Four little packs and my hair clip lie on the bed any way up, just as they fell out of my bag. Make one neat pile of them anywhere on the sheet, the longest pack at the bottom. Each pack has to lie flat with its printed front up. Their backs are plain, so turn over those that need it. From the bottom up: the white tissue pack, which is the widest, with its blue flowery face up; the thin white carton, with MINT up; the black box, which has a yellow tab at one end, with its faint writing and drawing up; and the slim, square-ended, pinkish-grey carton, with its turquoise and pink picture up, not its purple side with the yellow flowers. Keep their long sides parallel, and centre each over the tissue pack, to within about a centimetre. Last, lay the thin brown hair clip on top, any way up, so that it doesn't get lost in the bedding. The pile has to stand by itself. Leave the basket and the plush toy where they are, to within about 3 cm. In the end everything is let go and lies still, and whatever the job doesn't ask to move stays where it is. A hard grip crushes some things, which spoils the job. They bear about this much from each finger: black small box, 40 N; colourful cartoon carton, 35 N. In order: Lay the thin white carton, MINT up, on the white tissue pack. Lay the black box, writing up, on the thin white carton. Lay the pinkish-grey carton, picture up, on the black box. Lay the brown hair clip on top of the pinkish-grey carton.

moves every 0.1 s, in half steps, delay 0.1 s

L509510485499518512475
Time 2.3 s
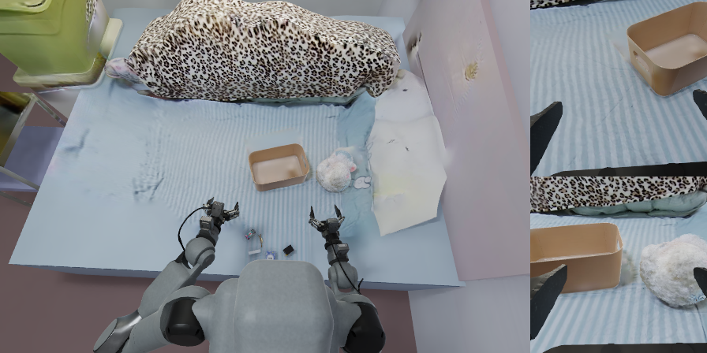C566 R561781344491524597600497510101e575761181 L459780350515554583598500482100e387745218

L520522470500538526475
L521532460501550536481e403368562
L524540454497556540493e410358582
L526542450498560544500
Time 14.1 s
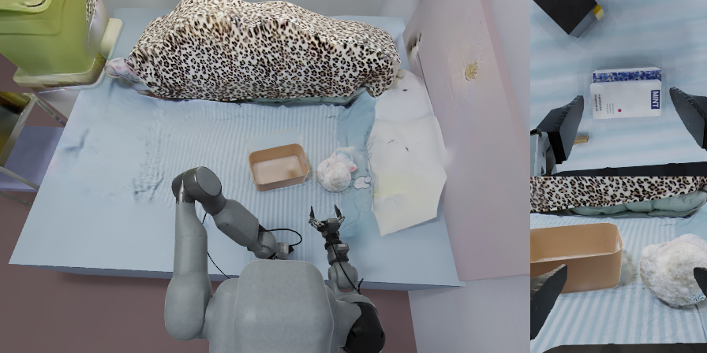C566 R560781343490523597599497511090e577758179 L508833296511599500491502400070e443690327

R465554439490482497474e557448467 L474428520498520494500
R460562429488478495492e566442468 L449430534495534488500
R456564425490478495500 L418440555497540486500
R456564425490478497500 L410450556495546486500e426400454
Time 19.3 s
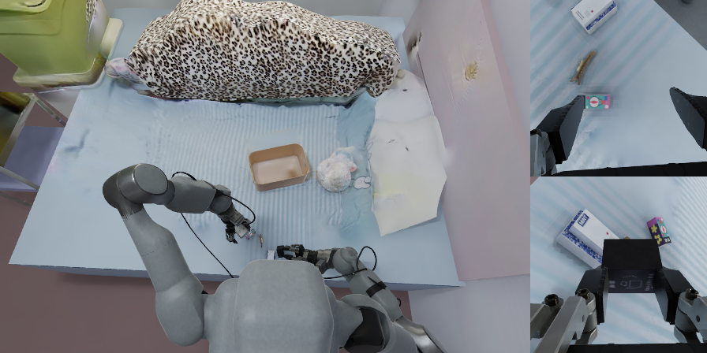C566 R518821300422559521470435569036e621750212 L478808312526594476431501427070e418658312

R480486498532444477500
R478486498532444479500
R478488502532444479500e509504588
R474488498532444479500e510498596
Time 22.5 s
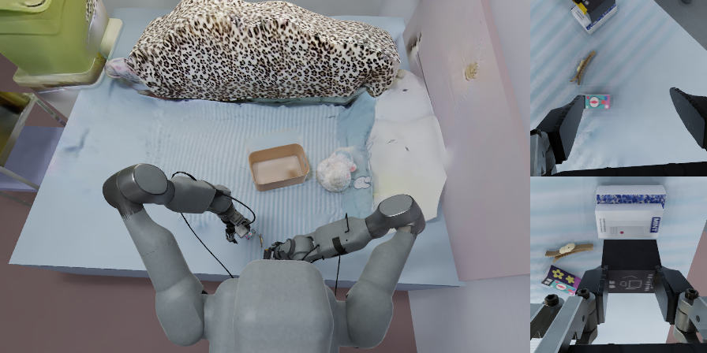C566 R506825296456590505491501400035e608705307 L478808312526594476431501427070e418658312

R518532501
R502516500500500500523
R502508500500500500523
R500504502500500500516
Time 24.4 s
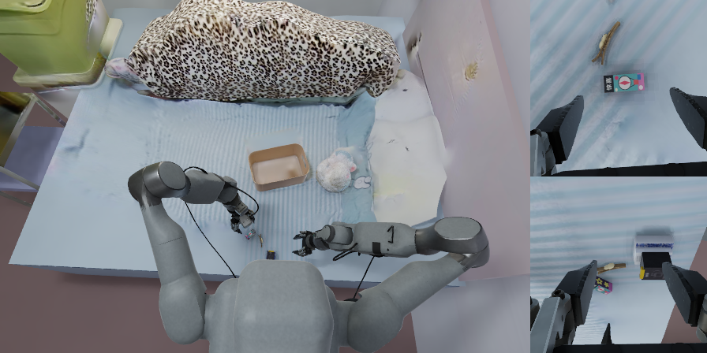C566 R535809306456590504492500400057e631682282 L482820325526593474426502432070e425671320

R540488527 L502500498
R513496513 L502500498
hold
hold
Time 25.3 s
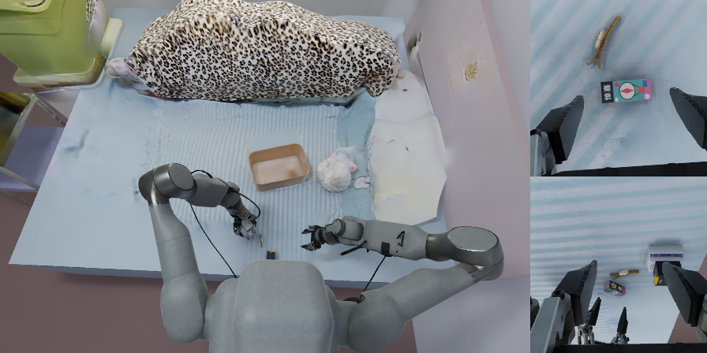C566 R542807311456590505491501400057e635679275 L484831323527593474426502433070e428680323

L504542496e490548503
L504522500500500500471
L502510500500500500471
L502502502500500500478
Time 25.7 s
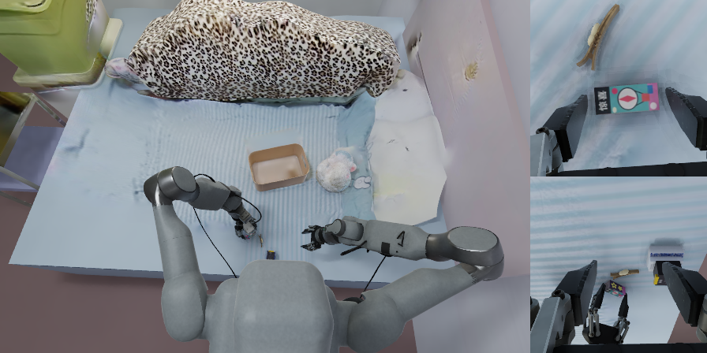C566 R542807311456590505491501400057e635679275 L485838322526593474426502433057e428688324

L500500502500500500492
L500500502500500500493
L500500500500500500493
L500474500
L502448498500496500490
L518436478500480500490
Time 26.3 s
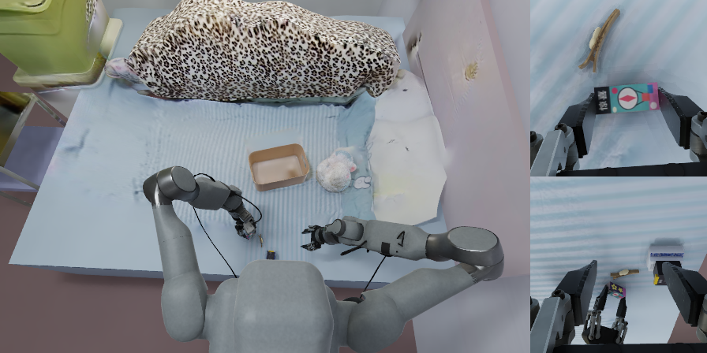C566 R542807311456590505491501400057e635679275 L485834322526593474426502432049e426685323

L532436453500464500490
L546442426498456498490e439474471
L551450417498450498490e435494469
L559452411498448496490
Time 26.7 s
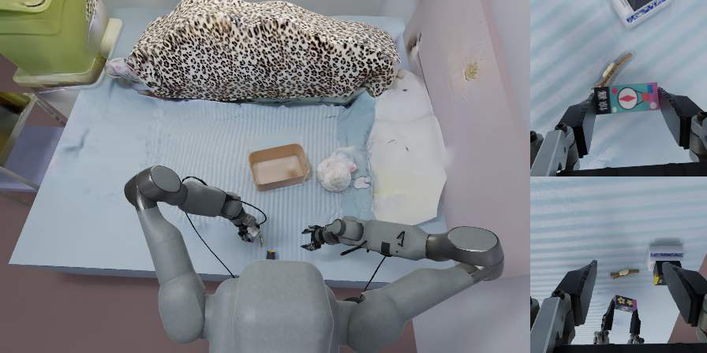C566 R542807311456590505491501400057e635679275 L491824315532593483449502414049e418679319

L559452411498448496490
L550460420498456498490
L542466426496466498490
L526478456498482498490
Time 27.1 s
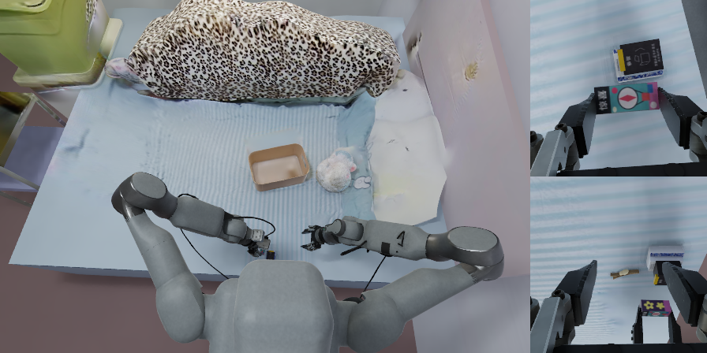C566 R542807311456590505491501400057e635679275 L502816300536593497487502401049e409683315

L510490479
L502498496
hold
hold
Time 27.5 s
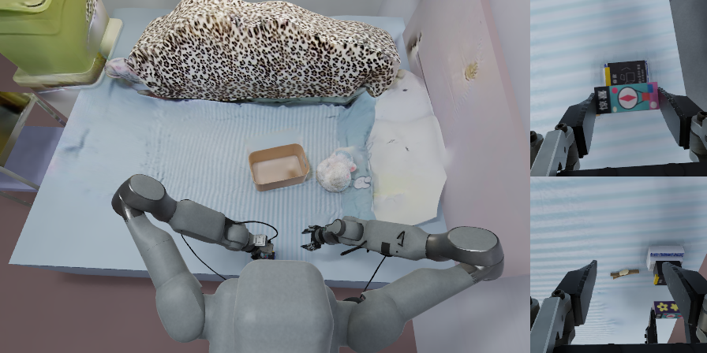C566 R542807311456590505491501400057e635679275 L504815298537593498488502401049e409686315

L516514495500502498490
L530528494
L530534496500502500490e553518530
L522534498e550510528
L506530501
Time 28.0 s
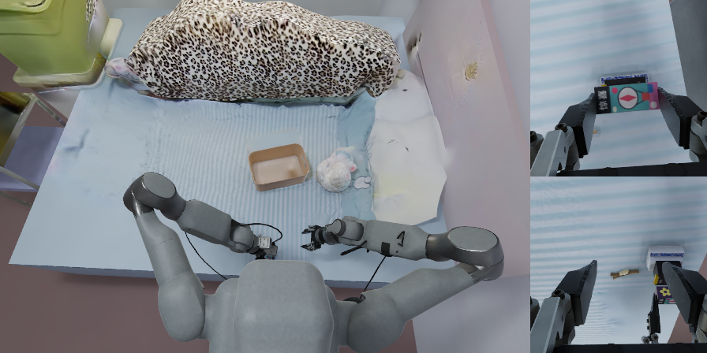C566 R542807311456590505491501400057e635679275 L509820296538593497487502401049e414689318

L498526500
L498516500500502500517
L498508500500502500517e519490508
L498504502500500500514e517488507
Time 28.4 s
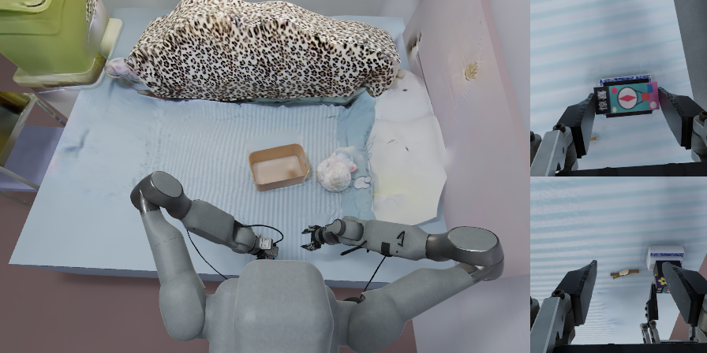C566 R542807311456590505491501400057e635679275 L509823296537593496486502401055e418690320

L497502506500500502506
L498500504
hold
hold
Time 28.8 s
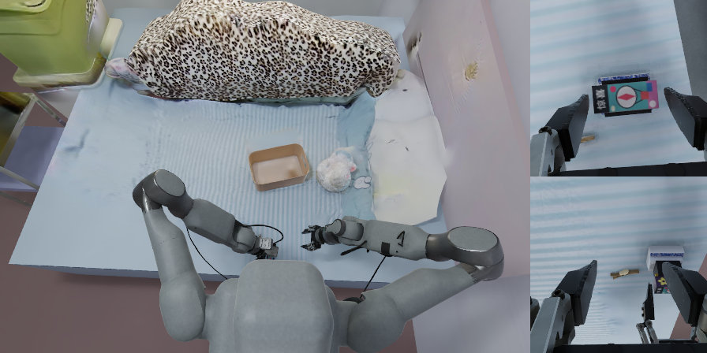C566 R542807311456590505491501400057e635679275 L509824296537593496486501401062e420689321

hold
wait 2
L494470502
L488440505500504500500
L482448522502532498500
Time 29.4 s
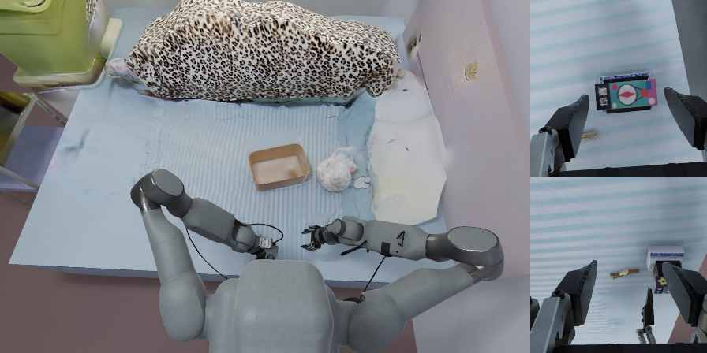C566 R542807311456590505491501400057e635679275 L508818297536593495485501401062e420684320

L477468538502558498500
L469498559504564504474
L473512566504566502474
L475520562502566502480
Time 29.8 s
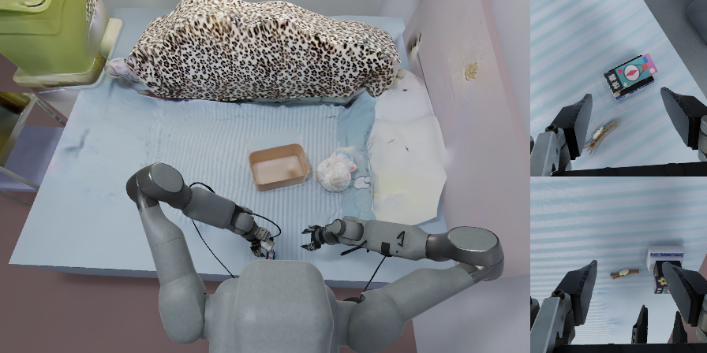C566 R542807311456590505491501400057e635679275 L505815301533592480446501416050e424673320

L473522564504564502493e537514515
L477520560504566502500e529528516
L483518556502566500500
L488516549502560500500
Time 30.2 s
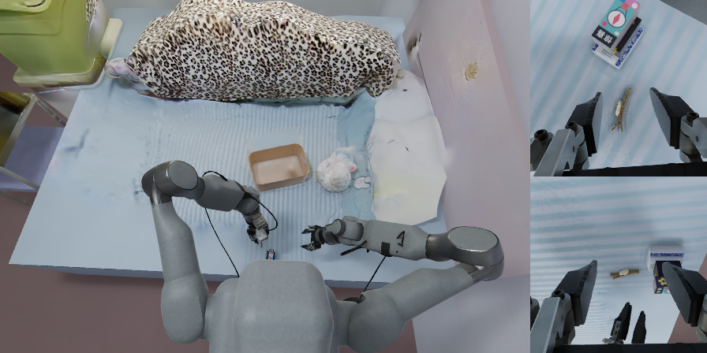C566 R542807311456590505491501400057e635679275 L498818312517593466409502459039e433676323

L486516545502552500500e517540513
L494510525500526500500e495534506
L507504507
hold
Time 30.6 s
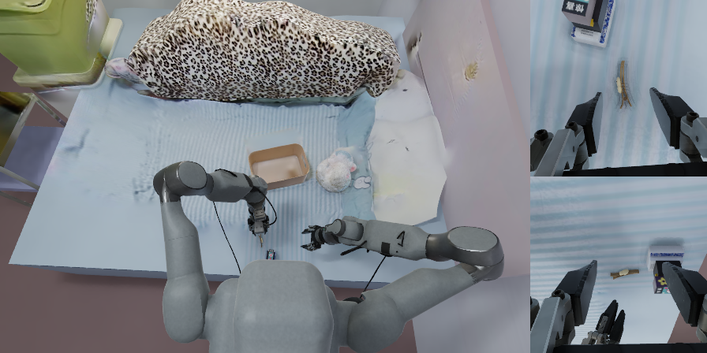C566 R542807311456590505491501400057e635679275 L497820317509593464402502481039e437680325

hold
hold
L501532494
L503562490500498500500
L503576484e493578507
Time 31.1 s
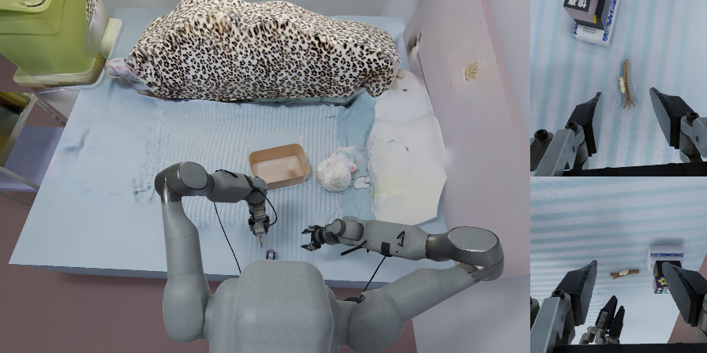C566 R542807311456590505491501400057e635679275 L497826317510593464402503480039e437685326

L501574484500498502500e484584501
L507558485
L505542490
L502522498500498500466
